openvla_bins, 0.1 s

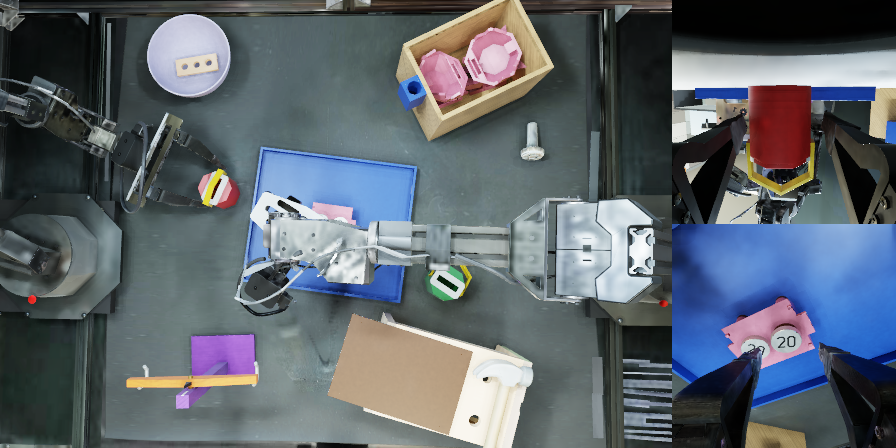R -31 -1 789, 10 -5 99, -83 -55 5, 42. L -204 -64 833, 88 41 25, 41 -91 4, 60. Camera 853, -3 -7 -100

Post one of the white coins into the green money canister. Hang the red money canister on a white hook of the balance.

128 128 129 128 128 128 182 131 129 128 128 128 128 255
